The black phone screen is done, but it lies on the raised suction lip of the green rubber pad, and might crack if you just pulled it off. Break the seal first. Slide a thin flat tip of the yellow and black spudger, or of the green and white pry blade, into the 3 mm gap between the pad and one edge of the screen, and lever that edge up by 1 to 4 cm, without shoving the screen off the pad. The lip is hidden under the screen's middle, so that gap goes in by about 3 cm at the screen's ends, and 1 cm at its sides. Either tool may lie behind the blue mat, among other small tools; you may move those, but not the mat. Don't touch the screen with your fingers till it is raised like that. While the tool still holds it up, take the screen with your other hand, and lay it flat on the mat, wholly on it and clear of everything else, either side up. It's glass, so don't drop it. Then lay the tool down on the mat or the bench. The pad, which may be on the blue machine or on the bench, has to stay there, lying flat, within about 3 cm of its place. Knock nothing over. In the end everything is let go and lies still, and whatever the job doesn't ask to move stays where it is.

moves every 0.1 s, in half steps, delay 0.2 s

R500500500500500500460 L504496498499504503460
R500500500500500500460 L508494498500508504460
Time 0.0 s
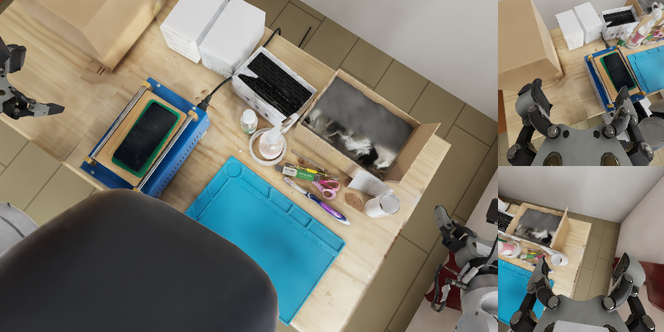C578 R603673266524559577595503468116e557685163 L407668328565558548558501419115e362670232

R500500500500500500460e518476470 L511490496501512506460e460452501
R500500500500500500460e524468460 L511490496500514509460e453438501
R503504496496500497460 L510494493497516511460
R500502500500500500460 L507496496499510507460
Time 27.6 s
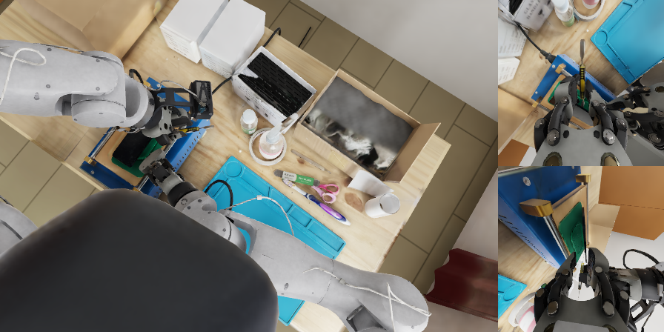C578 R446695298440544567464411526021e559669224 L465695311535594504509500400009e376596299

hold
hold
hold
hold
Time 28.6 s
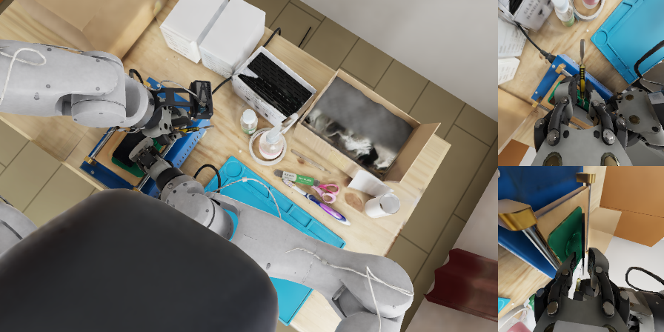C578 R441698304439545566462411525021e553667230 L465695311535594504509500400009e376596299

hold
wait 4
R500500500500500500480
R500498500500500500480
R500498500500500500490
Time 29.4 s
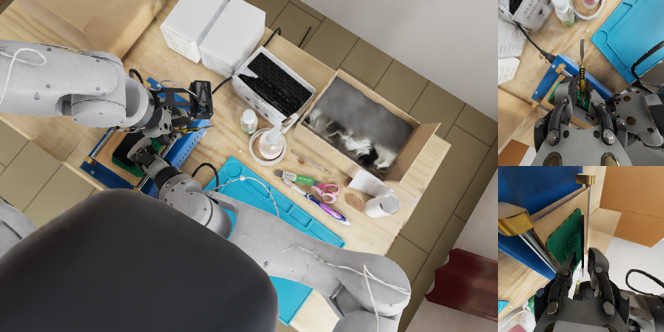C578 R440698304439544566462411525008e552667231 L465695311535594504509500400009e376596299

hold
R498490496
R497482495
R494476494
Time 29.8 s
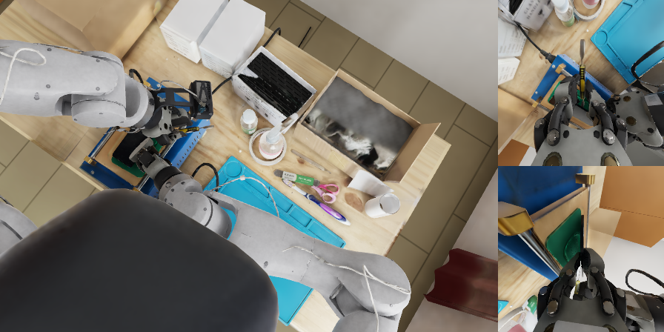C578 R441698304439545566462411526005e552667231 L465695311535594504509500400009e376596299

R495474496
R496482497
R499490498
hold
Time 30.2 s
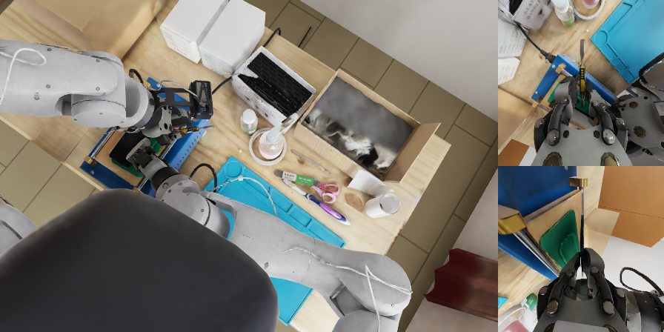C578 R440694303439545566462411525005e552667231 L465695311535594504509500400009e376596299

hold
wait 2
L515482506e508492502
L543442513e528474505
L570406512e544458506
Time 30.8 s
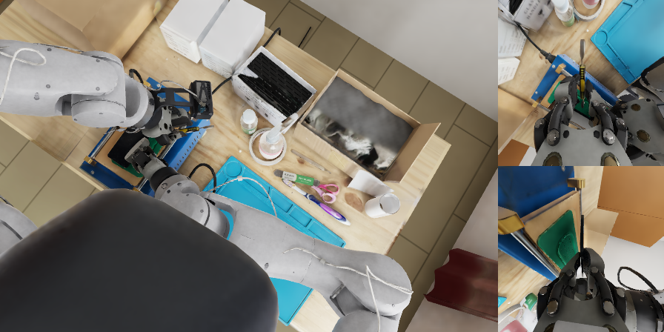C578 R440693303439544566462411525005e552667231 L467692311535594503510499401009e378593300

L566416505e540462503
L537458501e522482502
L511490499
hold
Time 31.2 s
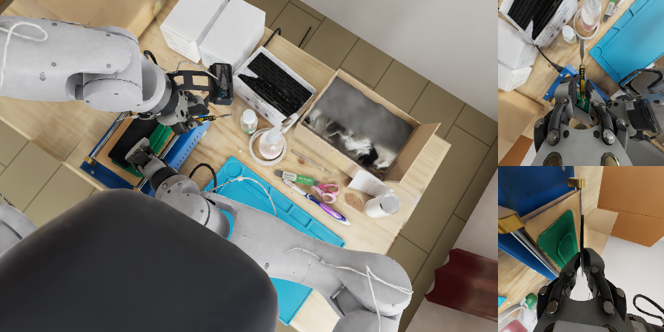C578 R440693303439544566462411525005e552667231 L476679312535593504510500400009e382590300

hold
hold
R511500492501498497497e514490497
R543498470504492491497e549464489
R580494443505486484497e588432473
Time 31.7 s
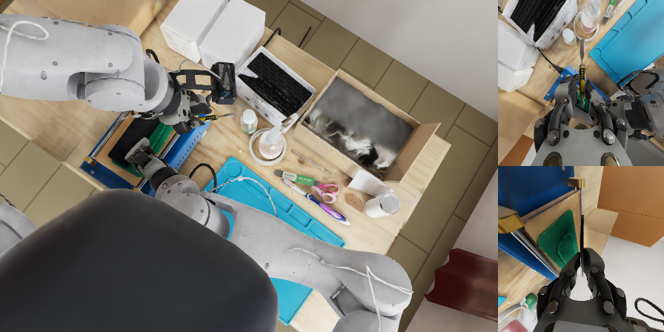C578 R440693302439545566462411525005e556664230 L476680312535594504510500400009e383589300

R607488424504484477497e608408455
R611480415504486477497e603398439
R593478420502490483497e584410436
R562484446501496490497e551440452
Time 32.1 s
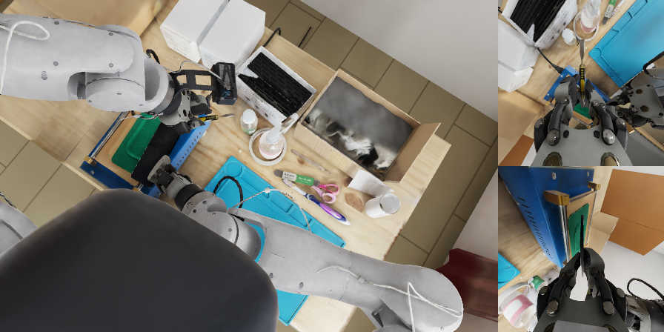C578 R457691288438551560448416518005e569652224 L476680312535594504509500400009e383589300

R529492478e522472477
R508498493
hold
hold
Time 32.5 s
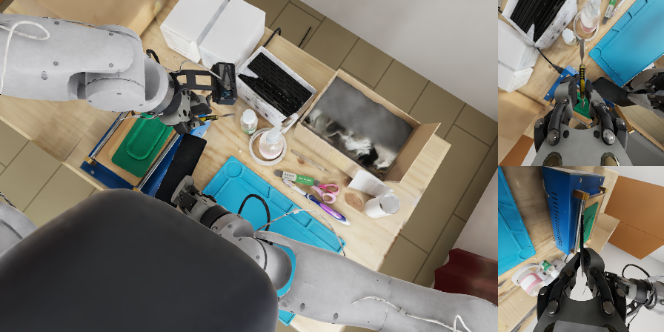C578 R465688281440553560444418516005e578643217 L476680312535594504509500400009e383589300

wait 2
R508506502e503498494
R528520505499502503496e514498476
R559540509498502505497e528496451
R590558506497502506497e537494425
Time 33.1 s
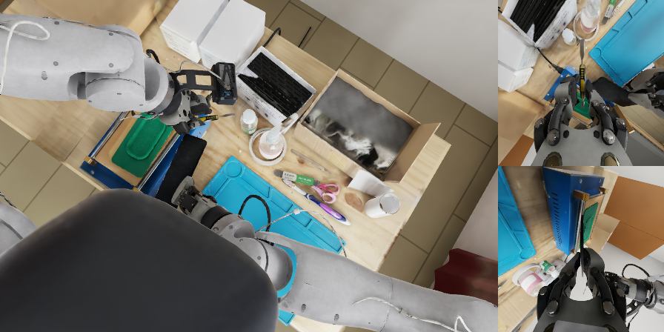C578 R468690281438552559446417516005e580642212 L476680312535594504509500400009e383589300

R614574492e539490404
R628584467496500502497e536490387
R630590434496494502496e530488375
R629594407493490499496e519486371
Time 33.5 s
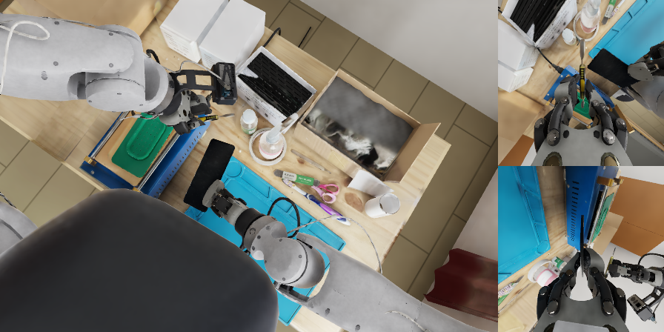C578 R484701278434549557449415515005e585641198 L476680312535594504509500400009e383589300

R615592381490486499497e506486374
R595580369490486499496e496488384
R572568370490486499497e491488400
R550550391490488499496e488490424
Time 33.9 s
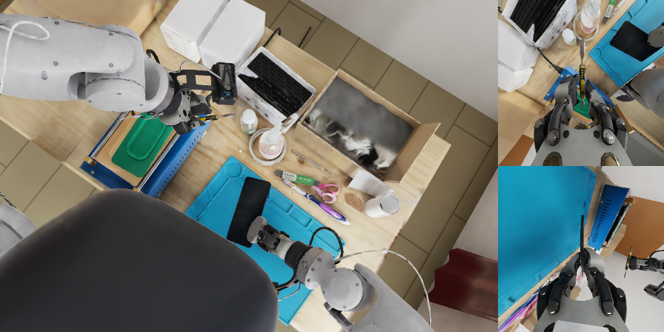C578 R505718255428551547448415512005e588639176 L476680312535594504509500400009e383589300

R532532433493494499496e491494455
R515512474e497498481
R505504493
hold
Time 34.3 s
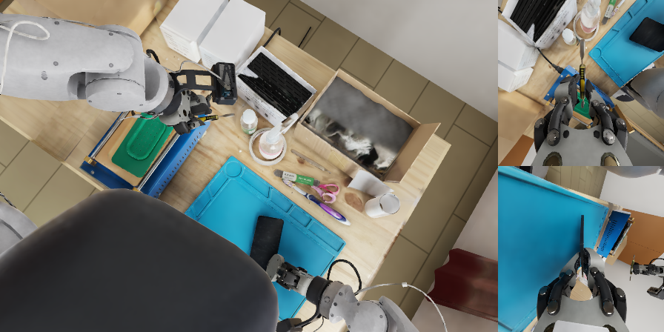C578 R512724240425553540448416513005e586637164 L476680312535594504509500400009e383589300

hold
hold
R502506499499498498517
R505512497499498498516
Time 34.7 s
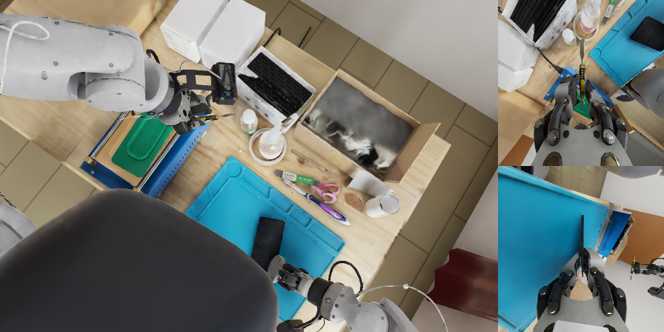C578 R512725240425553540447416513005e586637164 L476680312535594504509500400009e383589300

R508518498500500500513
R510522497
R511522496
R513518495
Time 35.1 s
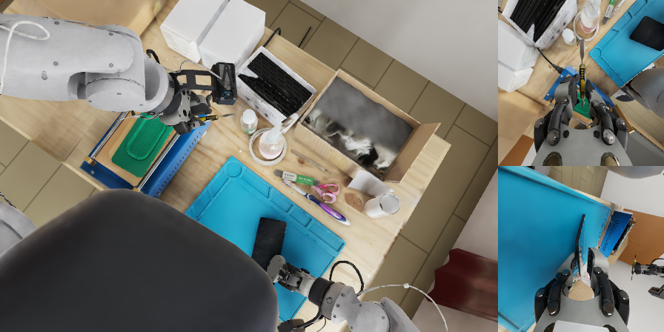C578 R513727240425553541447416512020e587637165 L476680312535594504509500400009e383589300

R515512494
R519506494
R521504493
R523504497
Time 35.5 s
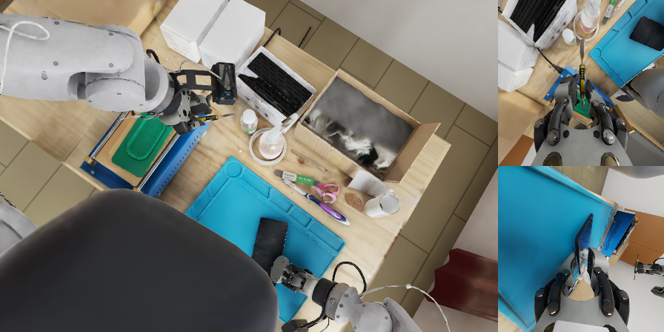C578 R516729239425553540448416512020e587638165 L476680312535594504509500400009e383589300

R523500497
R525498496
R539466492
R553434489
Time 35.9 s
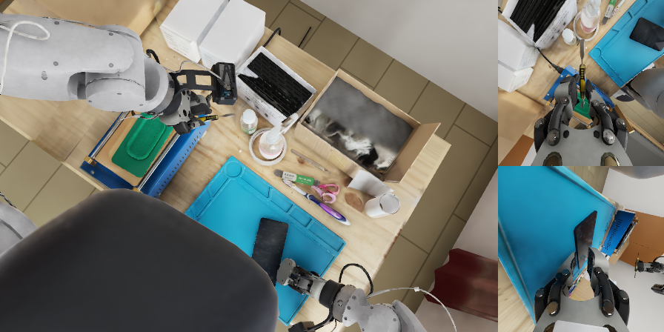C578 R520728238425553540447416512020e585637161 L476680312535594504509500400009e383589300

R555424497
R550432500
R530462502
R514486504
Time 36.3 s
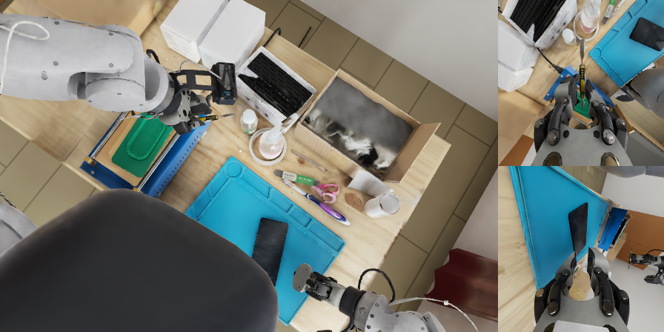C578 R528716235425553539447416513020e582634151 L476680312535594504509500400009e383589300

hold
hold
hold
hold
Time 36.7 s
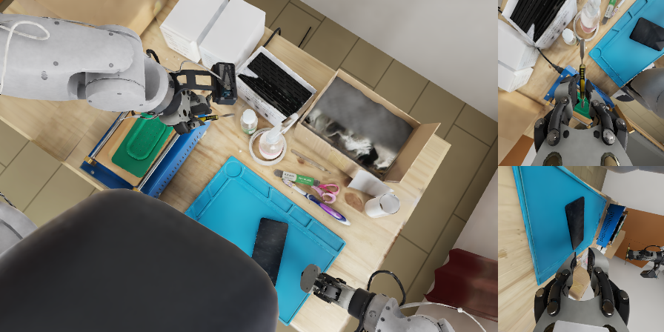C578 R530714235425553540447416513020e580634147 L476680312535594504509501400009e384589301

L501504502503502501491e504498503
L505518502507510505491e523492508
L512538500512522509491e550484516
L518556495515534515491e576480522
L524572485517544518491e600484525
L530588468515554519491e620492528
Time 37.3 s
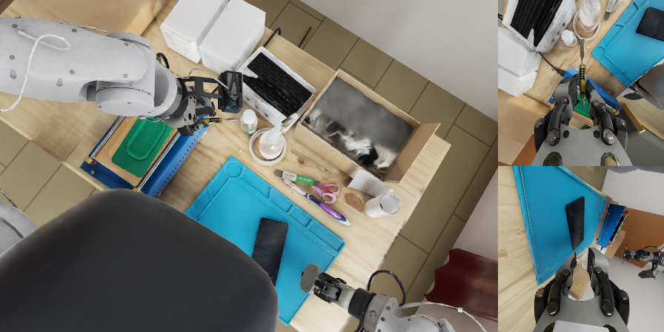C578 R530714235425553540447416513020e580634147 L479686312530595507495509400009e393587303

L533600443511562519491e636504524
L533608418506570519491e645520519
L529612395501574518491e646534509
L521610375494574515491e641546500
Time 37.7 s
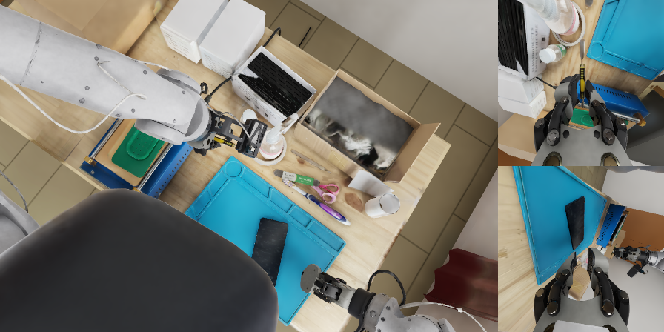C578 R530714235425553540447416513020e580634147 L486704303521598505453514413009e417588307

L510602363489572513491e629554489
L499588364485566510491e613556482
L492570377486554508491e591552480
L488552402489540506491e567542482
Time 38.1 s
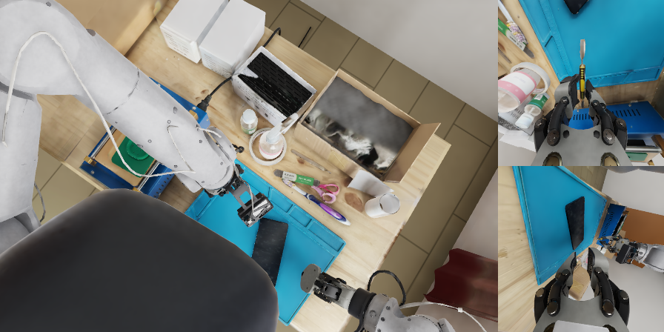C578 R530714235425553540447416513020e580634147 L489724277512599490415505447009e442596306

L491530437493524504491e541528487
L496512475496510502491e515512494
L500502496
hold
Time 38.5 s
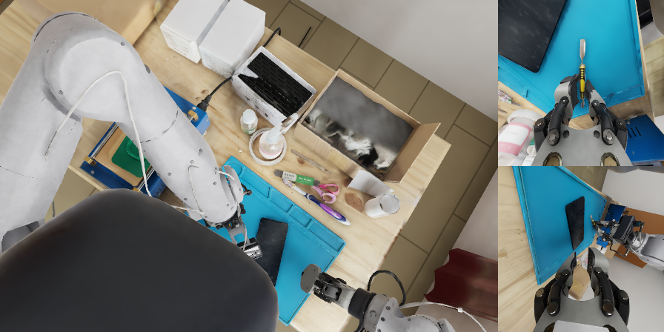C578 R530714235425553540447416513020e580634147 L487731264507598484407500464009e452602304

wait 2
L499498498500500500526
L500498500500500500526
L500490500500500500522
L501482502500500500505
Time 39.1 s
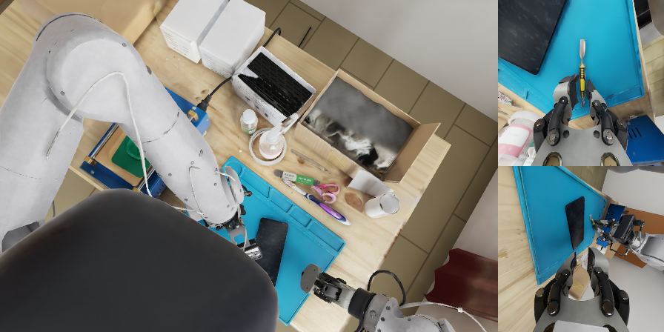C578 R530714235425553540447416513020e580634147 L487731264506598483407500464029e452601303

L501444502
L501408502
L506404503
L507418505
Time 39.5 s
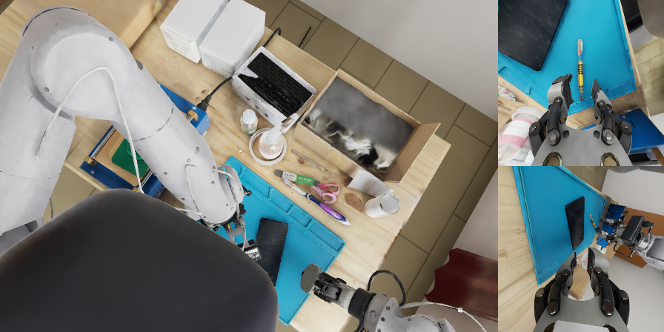C578 R530714235425553540447416513020e580634147 L487721263505598483407499464034e449595303

L505456504
L504484503
hold
hold
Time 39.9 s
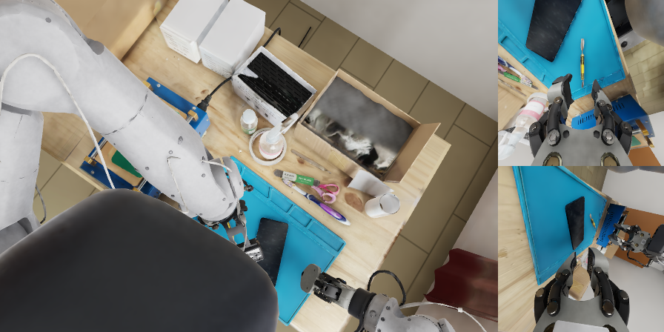C578 R530714235425553540447416513020e580634147 L487711264506598483407500464034e443587301

hold
hold
hold
hold
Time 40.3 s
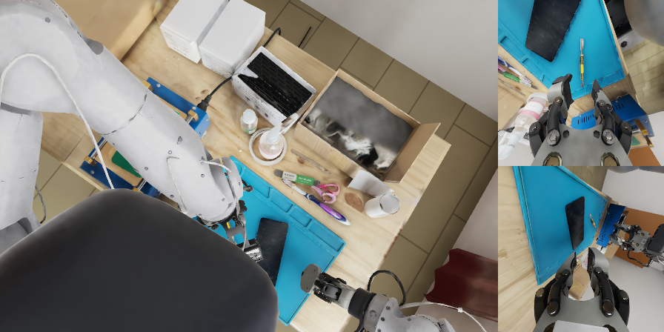C578 R530714235425553540447416513020e580634147 L487711264506598483407500464034e443587301

hold
hold
hold
hold
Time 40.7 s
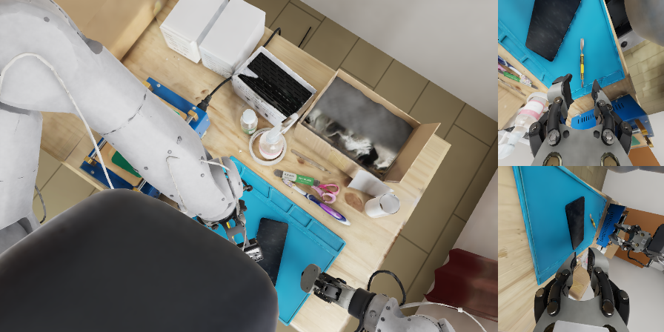C578 R530714235425553540447416513020e580634147 L487711264506598483407500464034e443587301

hold
hold
hold
hold
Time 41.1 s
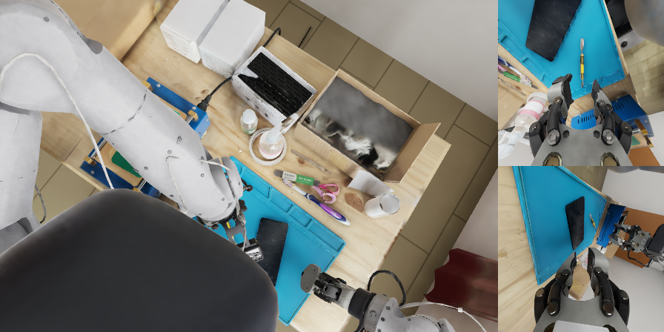C578 R530714235425553540447416513020e580634147 L487711264506598483407500464034e443587301

done
